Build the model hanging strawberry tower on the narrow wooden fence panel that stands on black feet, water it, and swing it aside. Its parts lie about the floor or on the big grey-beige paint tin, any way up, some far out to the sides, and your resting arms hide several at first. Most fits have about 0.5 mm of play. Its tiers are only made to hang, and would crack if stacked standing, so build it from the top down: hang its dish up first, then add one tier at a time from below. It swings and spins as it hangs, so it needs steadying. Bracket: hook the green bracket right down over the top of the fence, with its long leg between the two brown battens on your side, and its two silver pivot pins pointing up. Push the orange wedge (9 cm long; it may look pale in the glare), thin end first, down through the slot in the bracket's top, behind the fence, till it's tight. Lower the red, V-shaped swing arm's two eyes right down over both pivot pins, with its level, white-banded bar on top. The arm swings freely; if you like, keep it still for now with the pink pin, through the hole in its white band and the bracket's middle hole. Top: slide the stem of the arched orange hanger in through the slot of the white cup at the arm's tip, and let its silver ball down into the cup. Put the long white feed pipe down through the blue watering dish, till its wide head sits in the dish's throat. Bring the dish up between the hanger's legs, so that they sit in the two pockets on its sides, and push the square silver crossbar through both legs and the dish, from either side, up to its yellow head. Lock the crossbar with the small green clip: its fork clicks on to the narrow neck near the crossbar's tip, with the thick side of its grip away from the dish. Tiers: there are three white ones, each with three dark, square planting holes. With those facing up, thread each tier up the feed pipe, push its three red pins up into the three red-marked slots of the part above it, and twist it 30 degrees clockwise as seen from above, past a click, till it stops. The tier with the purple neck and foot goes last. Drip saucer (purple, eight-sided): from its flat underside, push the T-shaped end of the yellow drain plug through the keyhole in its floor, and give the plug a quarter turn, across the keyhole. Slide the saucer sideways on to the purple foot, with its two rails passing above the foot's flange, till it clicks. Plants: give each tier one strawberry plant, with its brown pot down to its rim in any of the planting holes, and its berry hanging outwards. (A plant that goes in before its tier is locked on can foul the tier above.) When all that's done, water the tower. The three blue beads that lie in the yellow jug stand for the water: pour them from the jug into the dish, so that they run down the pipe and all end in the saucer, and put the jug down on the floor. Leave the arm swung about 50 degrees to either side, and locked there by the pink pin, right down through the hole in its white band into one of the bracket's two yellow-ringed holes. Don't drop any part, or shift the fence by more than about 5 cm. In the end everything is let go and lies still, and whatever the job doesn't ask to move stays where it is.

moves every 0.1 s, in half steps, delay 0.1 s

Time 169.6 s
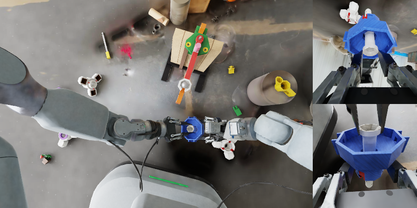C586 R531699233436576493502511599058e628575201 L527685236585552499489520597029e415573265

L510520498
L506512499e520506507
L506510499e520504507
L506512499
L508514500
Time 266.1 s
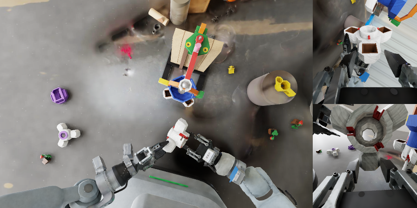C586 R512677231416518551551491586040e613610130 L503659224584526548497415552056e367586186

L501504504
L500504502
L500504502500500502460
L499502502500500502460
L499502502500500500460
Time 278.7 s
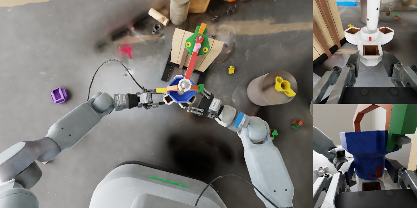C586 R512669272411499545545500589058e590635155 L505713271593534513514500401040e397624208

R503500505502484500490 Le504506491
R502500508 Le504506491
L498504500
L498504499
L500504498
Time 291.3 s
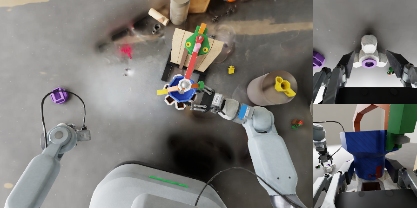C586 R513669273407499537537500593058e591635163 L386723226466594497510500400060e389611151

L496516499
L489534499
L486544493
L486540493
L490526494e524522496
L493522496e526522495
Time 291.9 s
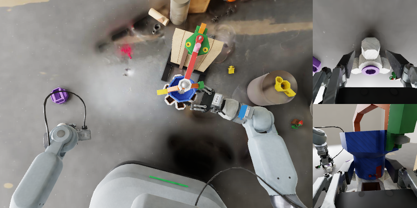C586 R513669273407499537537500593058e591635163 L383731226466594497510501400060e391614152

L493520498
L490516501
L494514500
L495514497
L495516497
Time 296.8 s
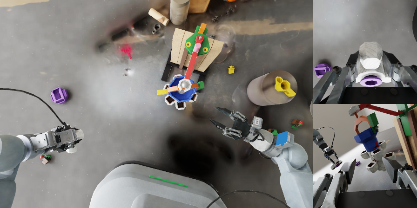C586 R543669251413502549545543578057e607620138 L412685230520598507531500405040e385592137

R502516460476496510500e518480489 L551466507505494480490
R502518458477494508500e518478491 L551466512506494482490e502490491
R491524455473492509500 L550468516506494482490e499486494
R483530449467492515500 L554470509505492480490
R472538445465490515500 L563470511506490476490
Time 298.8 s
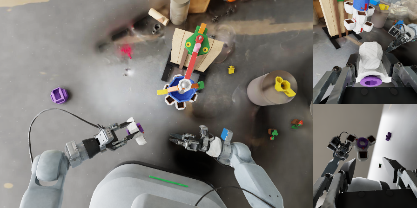C586 R503694227403491523497597526057e592634151 L473675239580545539552480417040e411609126

R500510492 L532518504504494484490
R500506494 L535520501502494483490
R499504496 L526514506502496485490e495512514
R501504496 L514506507502498491490e477500516
R501504496 L511508503502498493490
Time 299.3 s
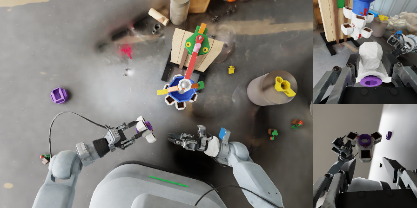C586 R502695227403491523497597525057e593634153 L480678240583533544553475419040e412611127

R501504496e513494511 L513506503503496489490
R501504496e514494513 L515510502503496487490
R500506494 L514510505503496489490e489508515
R499504496 L514508505503496489490e484506517
R499504496 L515510500501498489490
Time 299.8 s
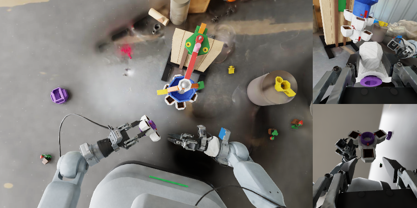C586 R502695227403491523497597525057e594633155 L482680241584524548553473420040e411613130

R501504496 L509506502500498492490
R501504496 L505500503
R501504496 L503496503e489498505
R501504496 L503496503e489498505
R501504496
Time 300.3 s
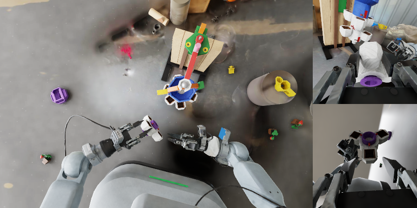C586 R502695227403491523497597525057e594633155 L484681241585521549553470421040e410614131

hold
L502498501
L502498501
L500498502
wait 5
R480500503500498498500
R466500505499498496500
R462494506
R468492504
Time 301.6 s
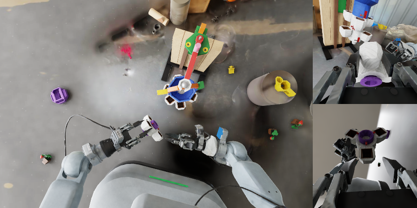C586 R499696227403494522499597524057e594633155 L484681241585520549553470420040e409613131

R471496501
R475496500
R479496499
R482498501
R480498501
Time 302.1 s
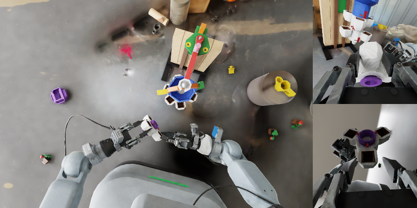C586 R495696228403494522499597524057e592634155 L484681241585520549553470420040e409613131

R480496501e501500506
R487496499e505498505
R492496500
R495498503
R495498503500500500460
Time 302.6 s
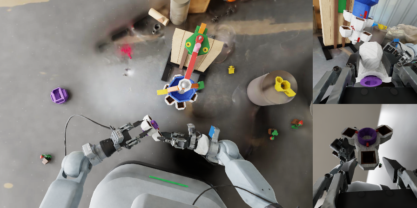C586 R491695228403493522499597524057e592635156 L484681241585520549553470420040e409613131

R497496503500500500460
R496496501500500500460
R496498501498502500461
R496498501498502500461
R496500501500500500461
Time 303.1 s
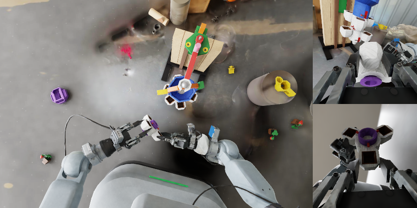C586 R491695228403494522499597524040e592634156 L484681241585520549553470421040e409613132

hold
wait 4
L502500500500500500517
L502500500500500500517
L502500500500500500515
R502496500 L499500502500500502505
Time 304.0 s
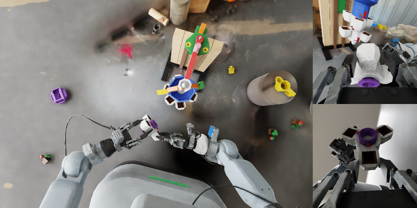C586 R490696228403494522499597524040e591635156 L484681241585520548552470420052e409613131

R502496500 L497502503
R502498501 L496502501
L496502501
L477498491
L463494483
L458496480
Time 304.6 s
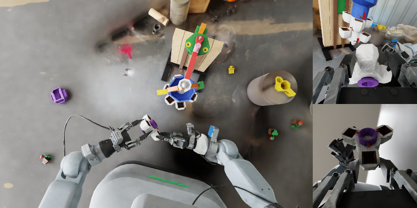C586 R490695228403494522499597524040e591635156 L482680240585520548552471420055e409612131

L474500488
L479500491
L477498491e479482499
L475500490e479482499
L481502490
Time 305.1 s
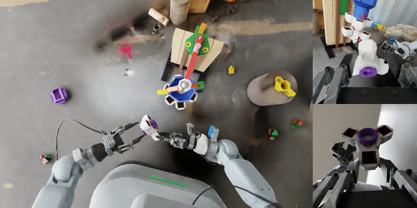C586 R490695228403494522499597524040e591635156 L477679237585520548552471420055e405608129

L483502492
L482500494
L480502493
L482502492
L487504497
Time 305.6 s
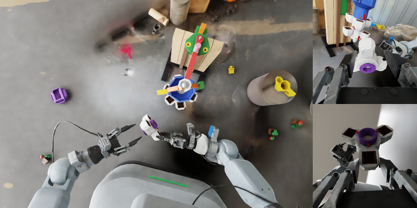C586 R491695228403494522499597524040e591635156 L474678235585520548552471420055e404606129

L492504500
L494504500
L494504500
L494504501
L494504501
L494504501
L494504501
L494504501
L496504501
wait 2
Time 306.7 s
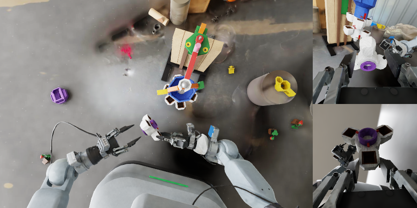C586 R491695228403494522499597524040e591635156 L472678234585521548552471420055e404605128

hold
hold
R513520511504512499490 L517490518511496501528
R526540522510522498490 L537480538519492503528
R536552526516516492490 L551468547523494502520
R540552529521508486490 L552466549521494501506
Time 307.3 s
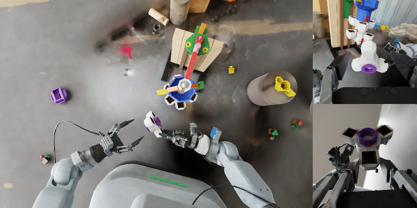C586 R494700231405494529503596529040e590635156 L476677239583519553556479420080e407608128

R548542541528502480490 L552468551520494499500e510526516
R546536542531496478490 L554468548520496499500e505526521
R541528539531492478490 L555472546518498499500
R536524534531492478490 L554472548518496497500
R533522531531490478490 L556476548518496497500
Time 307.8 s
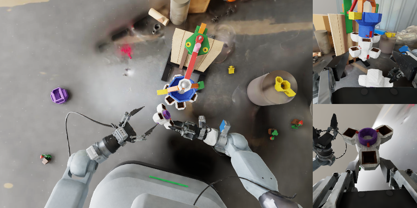C586 R504708239404502528516585551040e589636165 L487671250580511559560492420083e411615131

R530518529531486478490 L553482546516496498500e506534538
R531514531529486478490 L555488546514496497500e497532544
R531512531529486478490 L560492540510500498500
R530514529529484478490 L539496523
R528512530529484478490 L513498509
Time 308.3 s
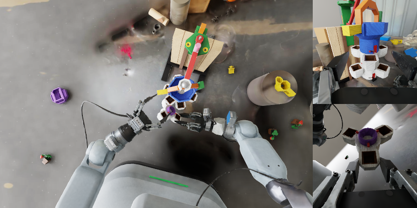C586 R513713247403516518524560576040e593633176 L501667263578501562562501422083e416624140

R526510530529482478490 Le472496513
R524508529528480478490e524476544 Le467494517
R522506531528480478490e524472544 L503498495
R526508528527480477490 L505498497
R522504528525478477490
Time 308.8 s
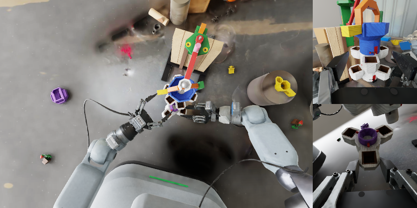C586 R519716254405532507519535592040e597628187 L502667263578501562562501422083e412624142

R518500530525478477490
R517498533525478477490 Le484496508
R516498529523476478490 Le482496511
R512498532523474478490
R513496536523474478490
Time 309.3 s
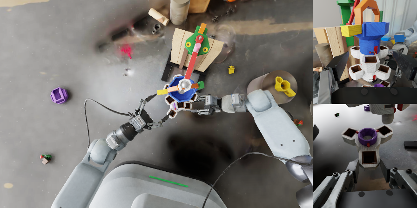C586 R525717261414551497504512599040e600622195 L502667263578502562562501422083e410623143

R510494539518478481490
R506492538515482486490
R502496531510488491490
R497496521505494495490
R490496517
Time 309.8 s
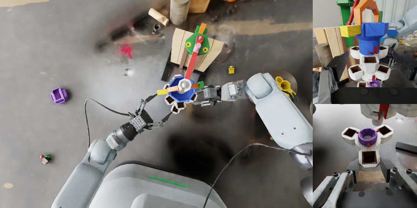C586 R528716269423563491489500599040e600617203 L502667263578501562562501422083e410623143

R487494516
R489494513
R491496513
R489494513 Le491498506
R489494513 Le489498507
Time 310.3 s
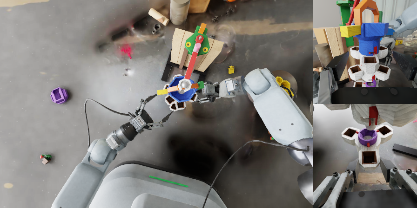C586 R526715272424564491488500599040e598617206 L502667263578501562562501422083e410623144

R492496510
R495498505
hold
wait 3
L520502515
L540504529
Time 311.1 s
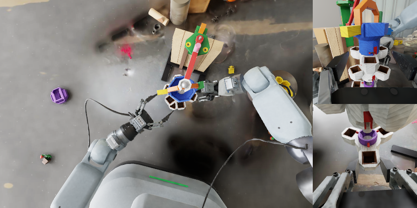C586 R525715273424564491488500599040e597616207 L502667263578501562562501422083e409623144

L533504523
L525506518
L524508521
L526504520e503516528
L520506515e494510526
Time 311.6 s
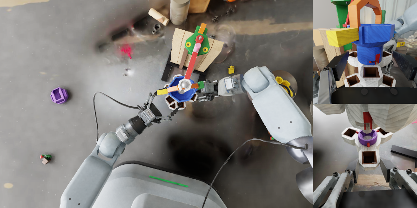C586 R525715273424564491488500599040e597616207 L510667270578501562562501422083e414629149

L519508510
L515506509
L511506510
L511506510
L513506509e495506520
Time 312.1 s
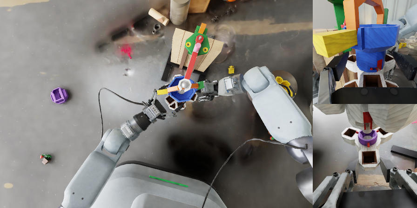C586 R525715273424564491488500599040e597616207 L514667273578501562562501422083e414631153

L510506506e490502519
L506506500
L504506501
L500506502500500500460
L500506500500500500460
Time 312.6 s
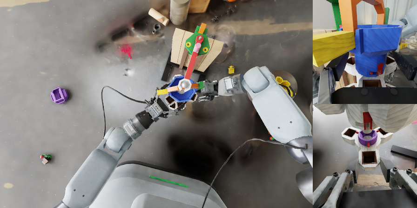C586 R525715273424564491488500599040e597616207 L516667274578500562562502422078e413631156

L500508500500500500460
L500506500500500500460
L500506500500500500460
L500506498498500500460
L500506498
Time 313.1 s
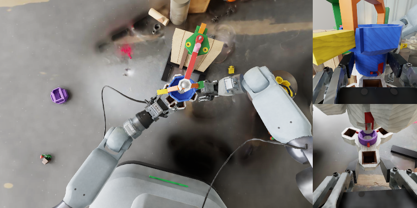C586 R525715273424564491488500599040e597616207 L516667274578500562562502422058e414632156

L500506498
L500506498
L500506498
L500504498
L500504498
L500504498
L500504498
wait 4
R502492500499498502490
R502482501
R505480505
R505476503
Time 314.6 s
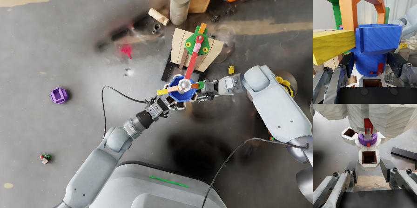C586 R525713273423563490487500599040e597616207 L516667274578500562562501422058e414632156

R504476499
R502476500
R502486500
R502494500
hold
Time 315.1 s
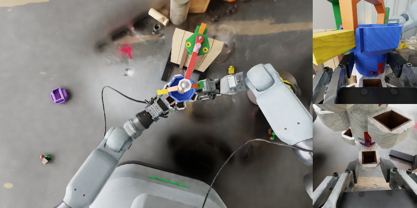C586 R525708274423563490487500599040e600615206 L516667274578500562562501422058e414632156

R504500501
R504500501
R504500501
R504500501
R504500499
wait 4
R500498498
hold
hold
hold
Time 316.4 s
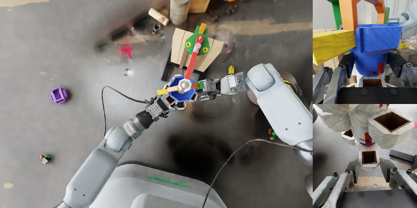C586 R525708273423563490487500599040e601614206 L516667274578500562562501422058e414632156

hold
R500496500500498498490
R500490500500496494490
R500486502
R498484500
R500488498
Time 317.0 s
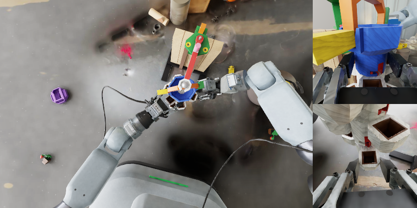C586 R525706274425565489486500599040e602613206 L516667274578500562562501422058e414632156

R500488500
R498486500
R498484500
R498490500
R498494500
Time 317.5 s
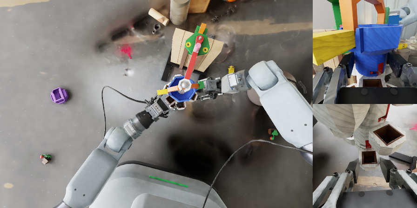C586 R525703273425565489486501599040e604612205 L516667274578500562562501422058e414632156

hold
hold
R499498496499514504490
R499498490498526507490
R497500482497530505490
R496498485498532500490
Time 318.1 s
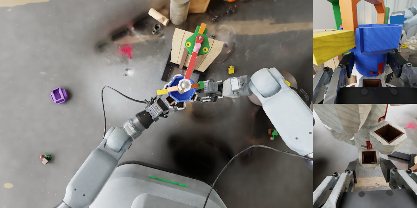C586 R526703273423563495495501600040e607613200 L516667274578500562562501422058e414632156

R496498485500532500490
R494498485500532502490
R494498485500532502490
R494498485500532500490
R494498485498530500490
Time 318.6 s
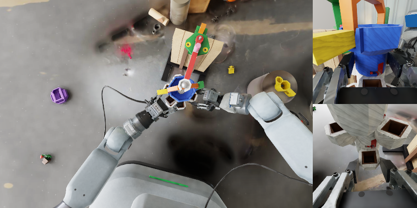C586 R525703269425563520527502596040e615613183 L516667274578500562562501422058e414632156

R492498485498530500490
R494498491500518500490
R497498495
hold
hold
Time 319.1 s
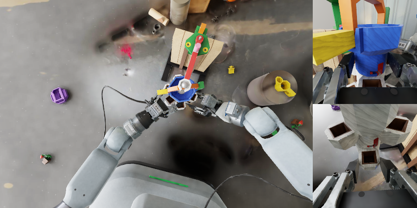C586 R525703267430564531542502591040e617613174 L516667274578500562562501422058e414632156

R496498499
R496498499
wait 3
R498498499500500502522 L499500502500500500522
R498498499500500502522 L499500502500500500522
R498500500500500500519 L500500502500498500519
R504506499500500498507 L503486503504500499506
R504506499 L503484503
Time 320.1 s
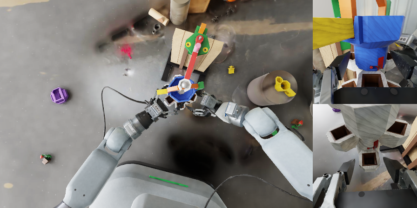C586 R524702267429563532542502591060e618613173 L516670274578502562562501422078e413631156

R504504499 L503482505
R504504499 L501482506
R504506499 L501482506
R525490492 L481482488
R545472482 L460480471
R559462479 L449482461
R552462478 L451478461
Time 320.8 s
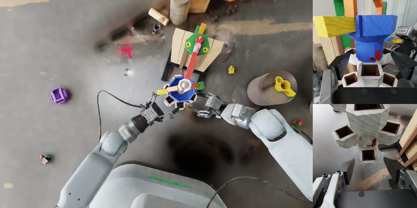C586 R529698265429563532542502591061e621610171 L510670269578503562562501422078e410628152

R536478489505492488485 L441480480500488498523
R522492498513484478485 L430480499494476500523
R507494504510486483489 L450478505496480499517
R514496505508488483500 L450478505500484498505
R520498507512486481500 L438484508500482498500
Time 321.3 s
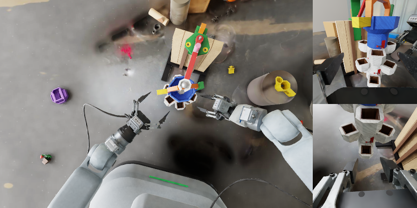C586 R535693264434568530534492594047e625603169 L496670265570507571571499430100e405619142

R521496509512484481500 L432486507498482500500
R521498509512484481500 L433486505498482500500
R526498512512486481500 L430488508500484498500e503476470
R525498510512486481500 L432490507500484498500
R528498511512486481500 L430494508500484500500
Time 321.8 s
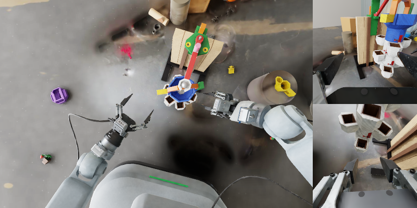C586 R540692267441575530519476595047e627600172 L478671265559511580581497441101e404613135

R528498511512484481500 L431496505498484500500
R528500513512486481500 L432496507500484500500
R526500514512486481500 L431498505500484500500
R528502511511484479500 L429500506500484500500
R528502513512486481500 L434500507498486500500
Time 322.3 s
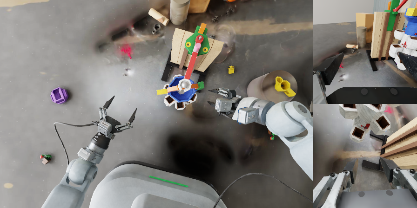C586 R545691270450581531500464593047e628598175 L460674265547515587588496453101e404608130

R528504513512486481500 L432502507498484500500e513494484
R532506512512486481500 L430504508500484500500e515496486
R530504513512486481500 L433506505500484500500
R531506515512486481500 L432506507500486500500
R530506513512484481500 L432508507500484500500
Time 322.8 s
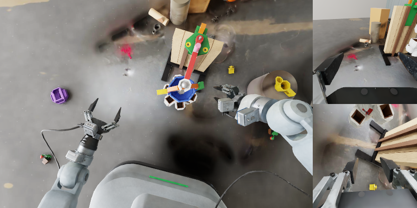C586 R551691274460585535482455588047e629595177 L443678265535519592594495465101e405606127

R530508513512486481500 L434508507500486502500
R530510513512486481500 L434508507500486500500
R531510515512486481500 L430510508500484500500
R531510515512486481500 L434512507500484500500e514510498
R531512515512486481500 L434512507500484500500e515512500
